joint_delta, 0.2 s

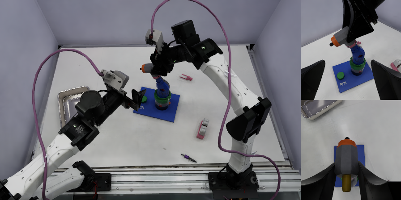R joints 32 111 122 -53 -31 -26, 378 23 295, 25 78 -57, 95 -31 0, 38. L joints -39 50 46 4 -1 1, 272 96 330, 79 -62 0, -62 -79 0, 86. Camera -155 47 969, 50 -1 -87, -1 -100 1

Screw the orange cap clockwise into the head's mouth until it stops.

R498504491503498497462 L500500500500500500501
